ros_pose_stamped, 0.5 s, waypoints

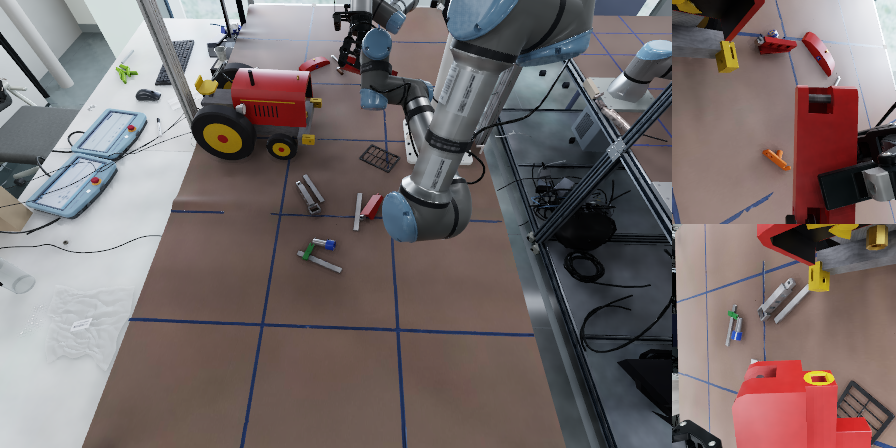R 332 -32 309, 0 71 -71, -1 -71 -71, 73. L 306 13 320, 2 -71 -71, -26 -69 68, 8. Camera 375 1114 1009, 2 -56 -83, -100 -3 0
right_pose: {position: {x: 0.3321, y: -0.0321, z: 0.3094}, orientation: {x: -0.924, y: 0.004, z: 0.001, w: 0.383}}
right_gripper: {position: 0.0731}
left_pose: {position: {x: 0.3065, y: 0.0130, z: 0.3200}, orientation: {x: 0.916, y: -0.119, z: 0.059, w: 0.378}}
left_gripper: {position: 0.0084}

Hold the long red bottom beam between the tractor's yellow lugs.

right_pose: {position: {x: 0.3320, y: -0.0321, z: 0.3095}, orientation: {x: -0.924, y: 0.004, z: 0.001, w: 0.382}}
right_gripper: {position: 0.0834}
left_pose: {position: {x: 0.3064, y: 0.0131, z: 0.3201}, orientation: {x: 0.917, y: -0.119, z: 0.059, w: 0.377}}
left_gripper: {position: 0.0003}
